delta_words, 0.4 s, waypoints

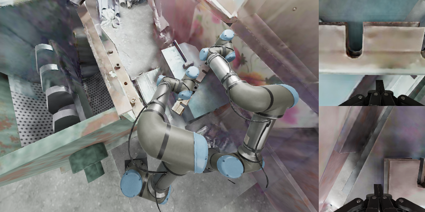R 485 837 654, 5 100 5, -54 7 -84, 1. L 235 864 378, 2 100 2, -54 2 -84, 0. Camera 895, 6 96 27, 100 -6 0

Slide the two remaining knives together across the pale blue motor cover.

R right 1 down 5 near 2 tipaway 0 close 1 L down 5 near 1 tipaway 0 open 1
